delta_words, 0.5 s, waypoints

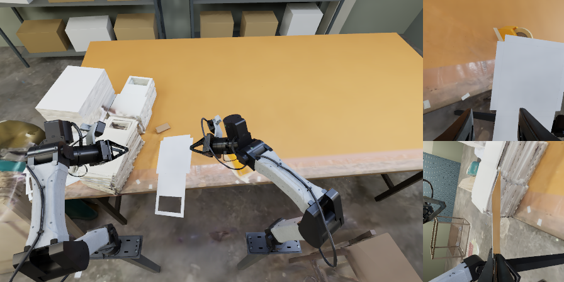R -46 662 428, -90 40 19, 44 86 26, 1. L -289 643 398, 64 58 49, 73 -67 -16, 36. Camera 947, 2 82 57, 100 -3 0

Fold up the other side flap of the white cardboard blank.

R right 34 up 4 near 3 tipaway 1 ccw 2 tipleft 23 close 1 L right 63 down 10 away 18 tipaway 5 cw 5 tipright 24 close 1
